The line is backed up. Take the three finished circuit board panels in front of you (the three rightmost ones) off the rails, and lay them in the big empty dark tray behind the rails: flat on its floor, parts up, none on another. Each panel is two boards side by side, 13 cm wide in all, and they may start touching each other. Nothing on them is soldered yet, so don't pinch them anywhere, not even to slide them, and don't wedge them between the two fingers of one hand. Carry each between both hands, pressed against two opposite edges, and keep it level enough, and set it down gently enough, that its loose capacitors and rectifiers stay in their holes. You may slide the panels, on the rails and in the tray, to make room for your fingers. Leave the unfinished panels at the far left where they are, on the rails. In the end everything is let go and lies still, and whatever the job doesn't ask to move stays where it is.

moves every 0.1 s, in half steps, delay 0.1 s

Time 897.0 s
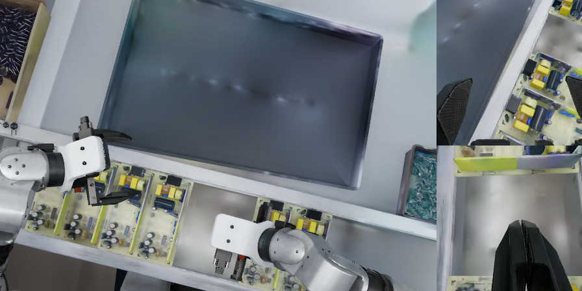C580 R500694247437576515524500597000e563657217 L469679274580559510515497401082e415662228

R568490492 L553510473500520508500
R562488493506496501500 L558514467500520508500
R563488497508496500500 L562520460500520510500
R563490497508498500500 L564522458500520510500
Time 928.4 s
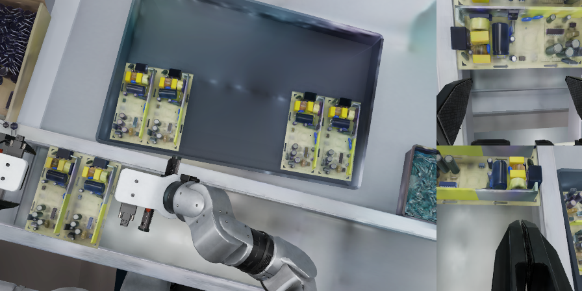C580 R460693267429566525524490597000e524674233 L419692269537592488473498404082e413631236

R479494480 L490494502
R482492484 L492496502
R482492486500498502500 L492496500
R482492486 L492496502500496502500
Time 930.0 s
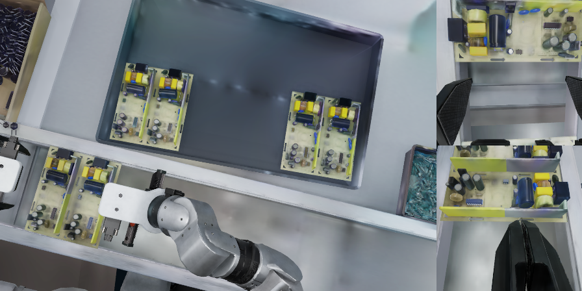C580 R455693262427565523524493597000e519675231 L417691269537592489475498403082e413631236

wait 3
R498516500497500495500 L499516496500500498500
R498532500496500491500 L500532492499500494500
R498556500496502483500 L501558485497502488500
R500544502499502486500e496500499 L499544488498502490500e498542509
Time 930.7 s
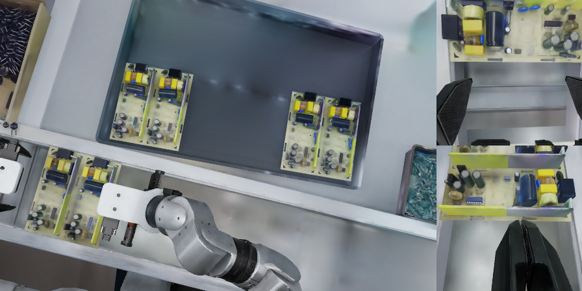C580 R454696262429567521523494597000e518675231 L417694268539591488475498403082e413633237

R500526500498502492500e499498504 L499522494e499522504
R500536498495500489500 L496530491501502494500
R500536498495500489500 L502536489498502492500
R500528498496500491500e497498503 L500526492e503528503
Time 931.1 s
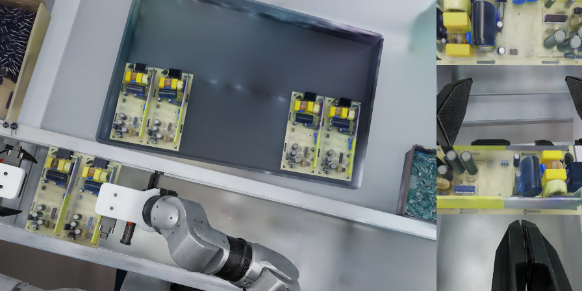C580 R454703262435573522524493597000e518675231 L418702267544589487475499403082e413640238

R498524499498500492500 L496520493500500498500
R498518499e497496505 L502520491e503522503
R498512499e499496506 L502514493e503516503
R498520499497500495500 L498518492499502496500
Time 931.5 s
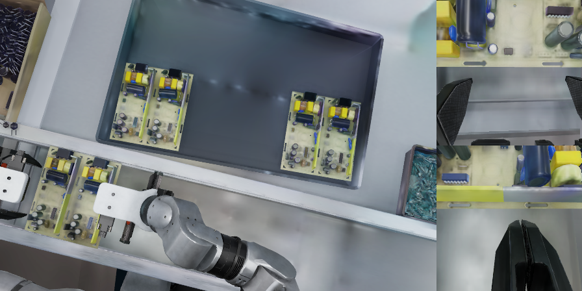C580 R454705262438575522524492597000e517675231 L417704266545588487475499403082e413645239

R500520498497500495500e499496504 L500520492e508530506
R494514499 L505514495
R493504498e498494507 Le498492499
R492504502 L511502493
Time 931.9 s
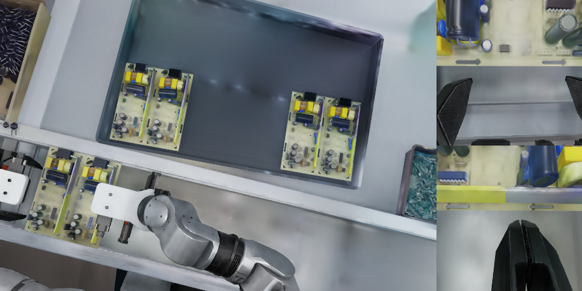C580 R453707262439577522525492597000e516674232 L417706266547588488475500403082e414647239

R488502501 L512504491
R492502502e493494506 L508502492e497488497
R490500500 L510506489
R486494501499498502500 L513504493
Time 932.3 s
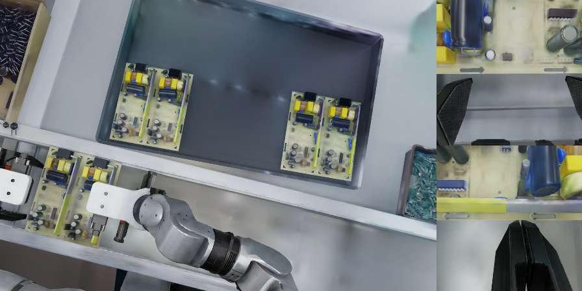C580 R452708262439577521524492597000e515673233 L419706266547588488475500403082e413645239

R488494501e495494505 L513502493e498492499
R479484499502496508500 L516502496499504496500
R476480496502496510500 L520502497501506494500
R472476495503494512500 L526502496500508492500
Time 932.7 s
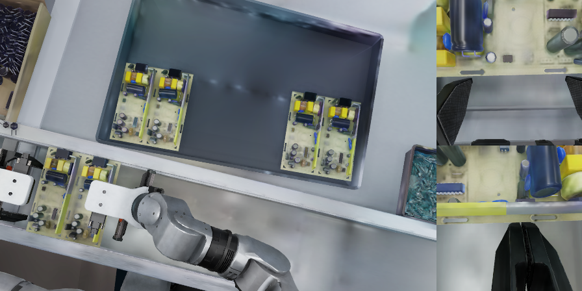C580 R452708263441577521524492597000e514672234 L419706265545588488476499403082e413643238

R472468495502494510500 L524492496500506492500
R474460494502494510500 L524482496500506492500
R474448496503494512500 L524468498502506489500
R475440498503494512500 L525460502502506489500
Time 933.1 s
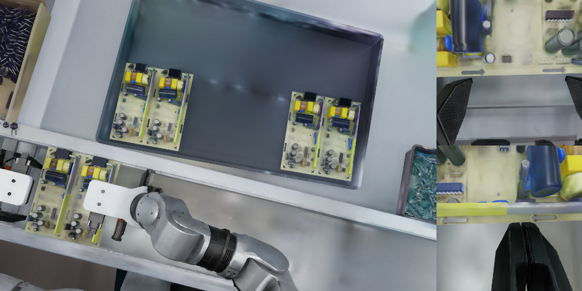C580 R452706263441578521525492597000e514671234 L419704265544589488476499403082e413641238

R477442499503494512500 L526462506502506489500
R479448499500494510500 L526470506500508490500
R479460499500494510500 L526482506502508489500
R478470495501494512500 L523492503502508491500
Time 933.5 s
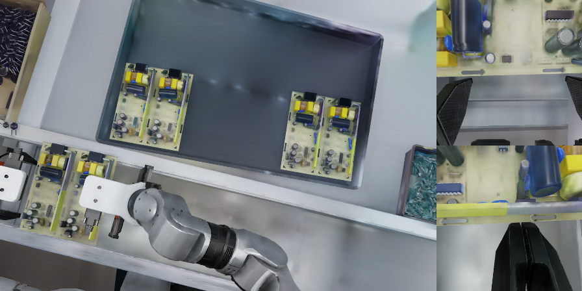C580 R452700265442578522525492596000e513669236 L419698266545588488477498403082e412637237

R476476494503494512500 L523496501502508491500
R476476494503494512500 L522498499502508491500
R476478494503494512500 L523500501502508491500
R476478494503494512500 L523500501502508491500
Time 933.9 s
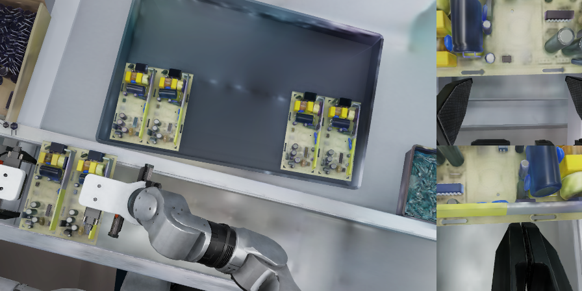C580 R452700264441578522525492596000e513669237 L419698266545588487476498403082e412636237

R476478494503492512500 L523500501502508491500
R476478494503492512500 L523500501502508491500
R476478494503494512500 L523500501502508491500
R476478494503494512500 L523500501502508491500
R476478494503494512500 L523500501502508491500
R476478494503492512500 L523500501504508491500
R476478494503492512500 L523500501504508491500
R483476498502494510500 L530498503502508489500
R488476501502494510500 L536498506502508489500
R504474507504492509500 L555496513501508485500
R514474513504492507500 L566494517500510484500
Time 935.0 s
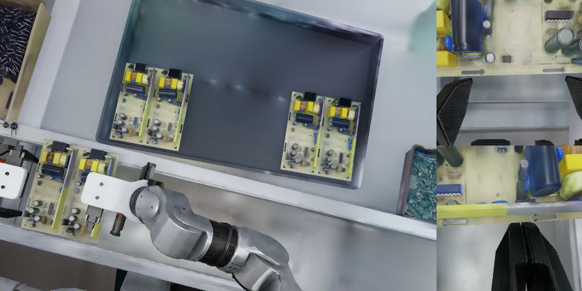C580 R454700266442578522526492596000e515669238 L421697267546588487477498403082e413636237

R528470520506492507500 L582492525502510481500
R534470522505492505500 L593492527500508482500
R544470526505490505500 L602492529500510482500
R544470528505490505500 L606492530500510482500
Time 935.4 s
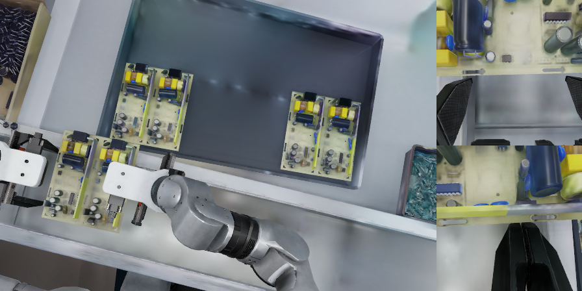C580 R463699270445580523525490596000e521667240 L430696271550585487477499403082e413635238

R523470519504490507500 L588492522500510484500
R521470520506490507500 L587490520500510484500
R526470522506488507500 L594488524502510483500
R524470523508488508500 L593488525504512483500
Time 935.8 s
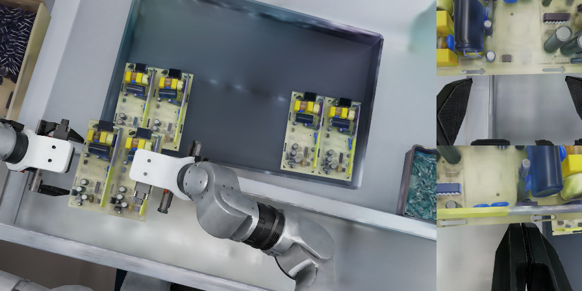C580 R476699276449582524525488596000e531664242 L443696277554583485477498403082e414637241

R525470525506488509500 L593486525504512485500
R527470526506488507500 L599486525503512485500
R518470524506488507500 L590484521505512486500
R518472524506488507500 L592486521505512488500
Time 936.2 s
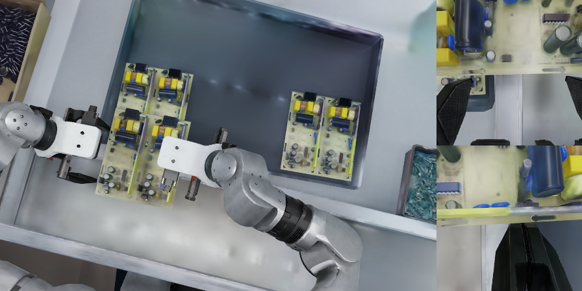C580 R486698281451584525524486596000e539661242 L453696281556581485477497403082e417641246

R525474527508488506500 L599484525506512490500
R525476527508490506500 L598484523506512490500
R521476528508488506500 L598484521506512492500
R524474531508486506500 L603484524509512494500
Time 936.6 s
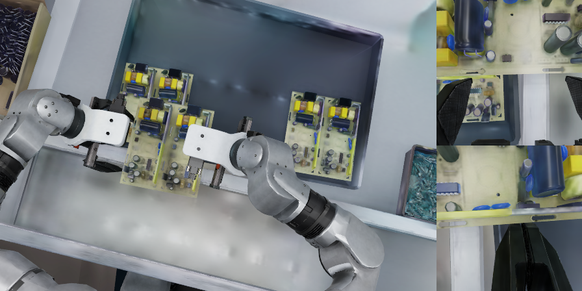C580 R495698285454585525525485596000e544658242 L462696285555582485478497403082e420643250

R533474535507486504500 L610482529509514494500
R531474536508486506500 L609480527509514494500
R530474540510486506500 L612482528507514496500
R521472536510486506500 L605480524507512496500
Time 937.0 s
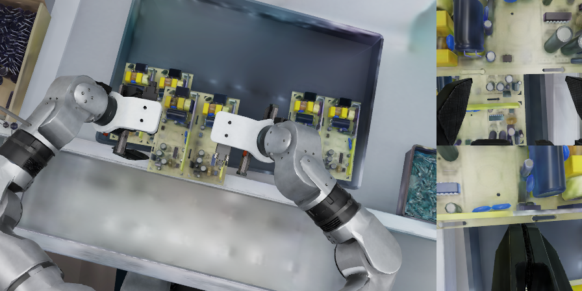C580 R509699291457587526524483596000e549655241 L475697292551585486478497403082e428646258

R519472535510486506500 L602480520509514496500e565516538
R516472533510484506500 L602480520509514496500e570514534
R517476535510486506500 L604478522511514495500
R511478536510486506500 L600476521511516495500
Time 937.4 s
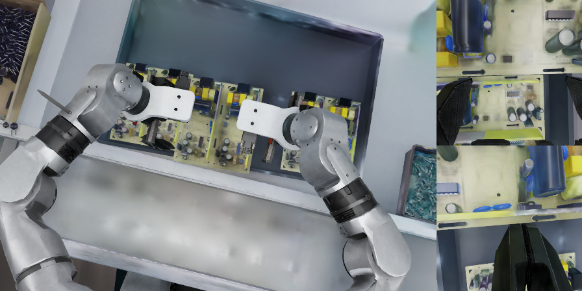C580 R519699296460588527523481595000e550653241 L485698297547587487479496402082e438648263

R498484527508486508500 L590484513511516495500
R489490523506486509500 L582490507509516496500
R473502517507486511500 L568502500508516492500
R464514513507486511500 L561510497509516487500
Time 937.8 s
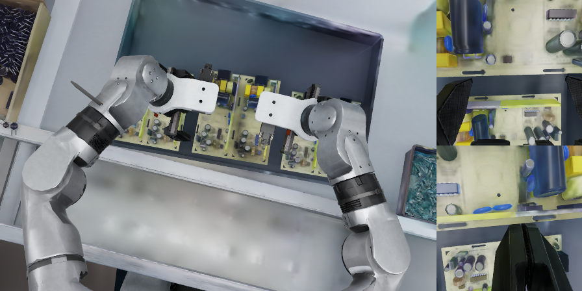C580 R525702299462588527523480595000e549653242 L490701299543589487480496402082e446650265

R455530511509486512500 L556528494511518485500
R453544509507486513500 L556540493509518485500
R455536509507488513500 L558532492509518485500
R457522509507488513500 L558516494509518485500
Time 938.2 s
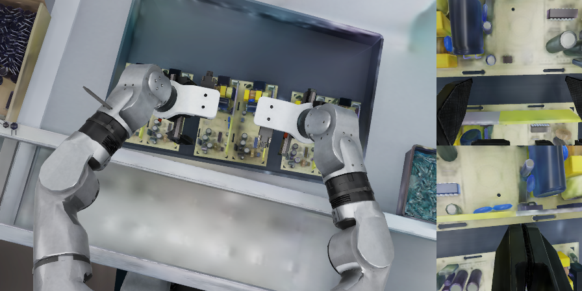C580 R524712300461588527522480595000e545655243 L490712300543590488481496402082e449654265

R473506507506490509500 L549498498509516487500
R483500504504492507500 L534500498508512492500
R502506493499496502500 L514504497505508497500
R519512487496502499500 L495508497502506501500
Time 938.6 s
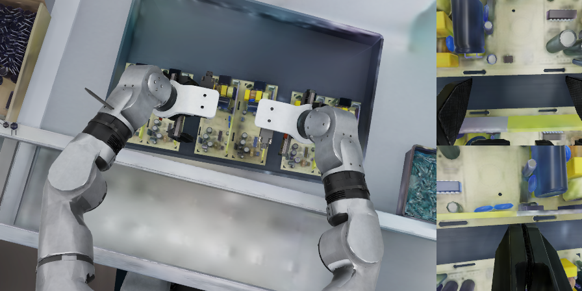C580 R525713301460587529521478595000e543656243 L490712301545589490479500402081e450655265

R523508486 L493504496500506502500
R521504485 L493500496500506502500
R517500486494502499500 L499494494
R514494490494504499500 L503490495
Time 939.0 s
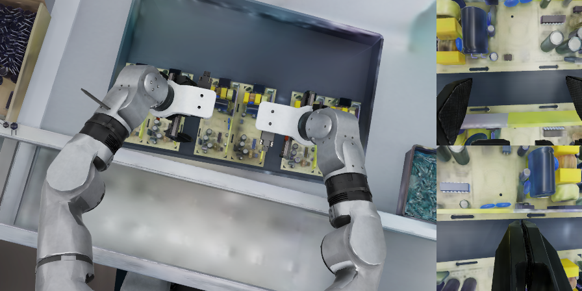C580 R525713300459587528518477596000e544656243 L489712301546588490478500402081e449655265

R513466495496506501500 L507462496
R512438499498506500500 L508436498
R509416504 L512416499
R499412506 L521412495503506497500
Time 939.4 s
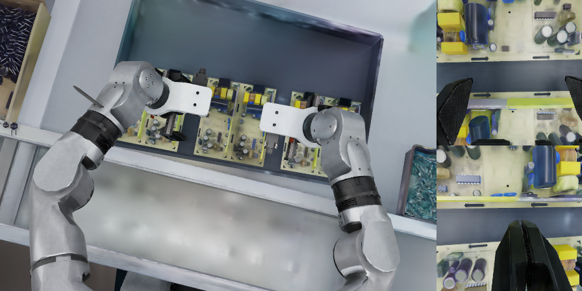C580 R526709297461588525518480596000e548655241 L487707301543590490479499402081e446652265

R501426494501504506500 L520430483503508495500
R501444477499504506500 L510446475503506495500
R501458452498504509500 L502460456504506493500
R499466436496504509500 L496468443504506491500
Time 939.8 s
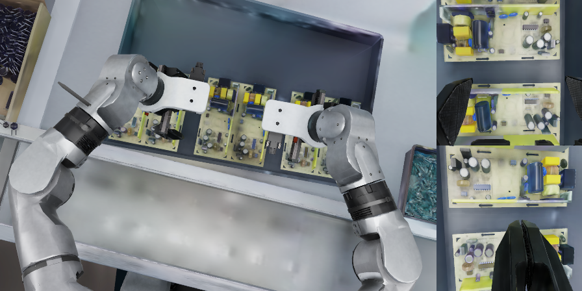C580 R526699293460588524519482597000e555652237 L485697298543590490479499402081e439647264

R496468433497504511500 L497470439504508491500e445502470
R494468434498504511500e537506448 L501470438505510488500e451502469
R496468431498504511500e532506445 L498468443507508488500
R497468431500504508500 L491468445510506489500
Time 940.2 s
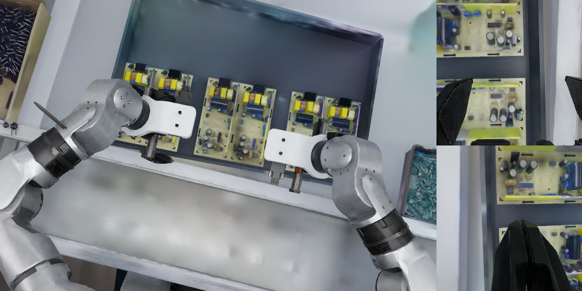C580 R525697278455587519520489597000e561652228 L480695287546588488479498402081e429647258

R502470458503504505500 L504474458508508490500
R498474459501502506500 L505476460506508490500
R503478460501504506500 L503478462506506490500
R506482457499504504500 L495480462506506492500
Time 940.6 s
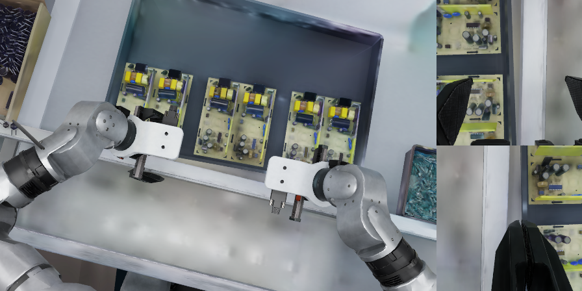C580 R524695268453586518520491598000e565652221 L477693279548587489479499402081e422645253

R504482466501504506500 L502482467506506492500
R504484474501504504500 L506482474506508492500
R507486486 L508484484506506492500
R506486490 L509486487506506492500
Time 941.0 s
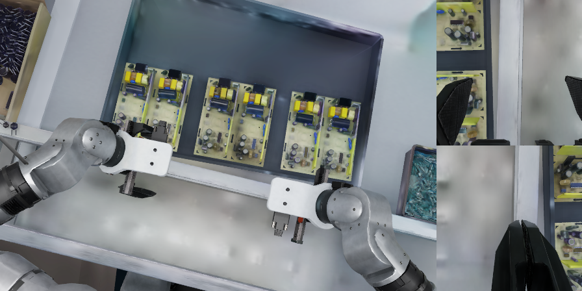C580 R523693261450585517520492598000e567652215 L475692274550586489478500402081e418642248

R508490492500506502500 L509488487507506494500
R510492489 L507488488505506495500
R509492494 L507488488505506495500
R509490494 L505490488505506495500
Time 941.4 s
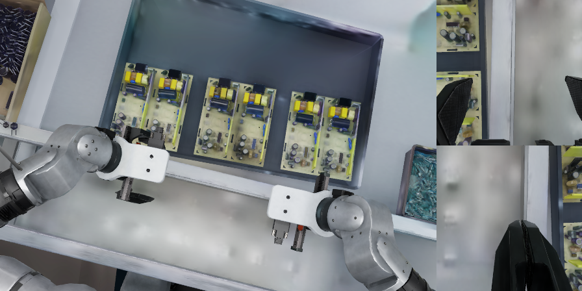C580 R523693259450585517520493598000e568651213 L475691272551585489478500402081e417641247

R509490494 L507490488505506497500
R511492493500504500500 L508490490505506497500
R510494500 L509490494505504497500
R509494504 L508492498505504497500
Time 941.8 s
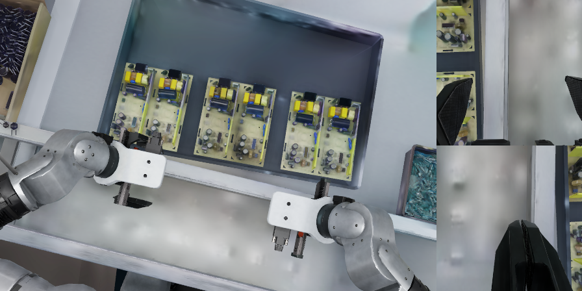C580 R523693256449585516521493598000e568651211 L474691270551585489478501402081e416640245

R509494504 L512492499505504495500
R509494504 L510494500505506497500
R510496506 L510494500503504497500
R512496505 L508492500503504497500
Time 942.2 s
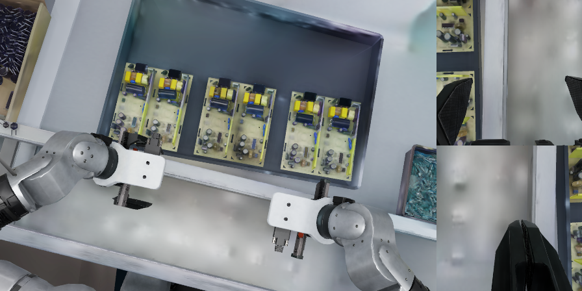C580 R523692256449584517520493598000e568650211 L474691270552585489478501403081e416639245

R509496504 L508494500
R505498503 L506496501
L504498501
hold
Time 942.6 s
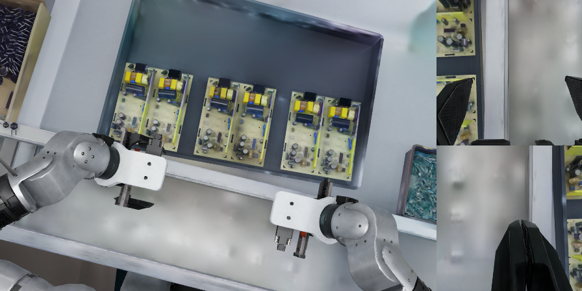C580 R524692257449585517522493597000e568650211 L475690270553584489476503403081e416639245

hold
hold
hold
hold
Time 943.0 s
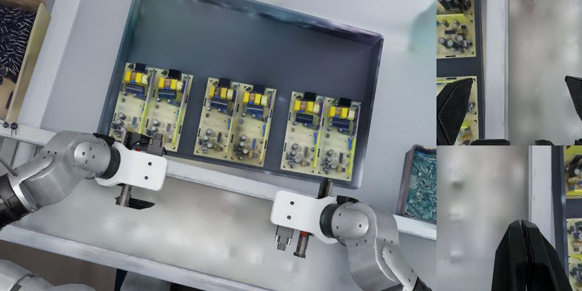C580 R524692257450585518522493597000e568650211 L475690270553584489476503403081e416640245

hold
hold
hold
hold
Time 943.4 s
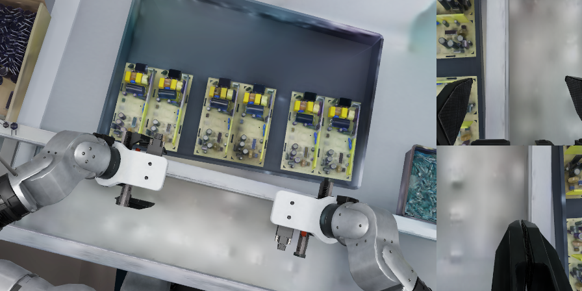C580 R524692257450585518522493597000e568650211 L475690270553584489476503403081e416640245

hold
hold
hold
hold
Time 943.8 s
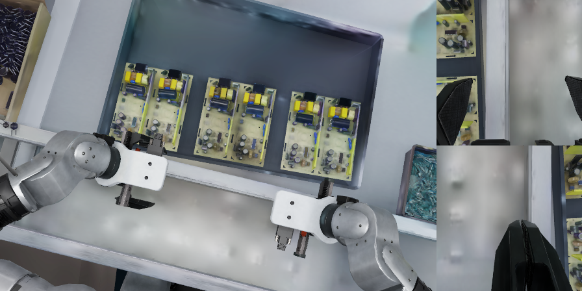C580 R524692257450585518522493597000e568650211 L475690270553584489476503403081e416640245

done
